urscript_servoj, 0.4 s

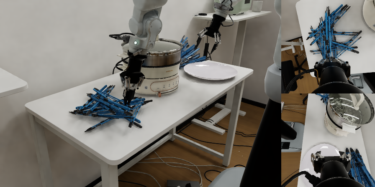R joints 49 29 -107 96 38 -13 -39, 493 -266 156, 20 32 -93, 98 -3 20, 88. L joints -55 -63 139 -97 -144 21 -20, 456 358 81, 9 20 -98, -20 -96 -21, 12. Camera -132 948 483, 61 -69 -40, -75 -66 0
servoj([0.8638, 0.5127, -1.8755, 1.6687, 0.6554, -0.2232, -0.6840]) # right
rq_move(5) # right
servoj([-0.9589, -1.0951, 2.4284, -1.6882, -2.5209, 0.3665, -0.3551]) # left
rq_move(220) # left

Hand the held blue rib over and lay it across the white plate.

rq_move(4) # right
servoj([-1.0968, -1.0812, 2.4467, -1.7520, -2.5371, 0.4413, -0.3574]) # left
rq_move(255) # left
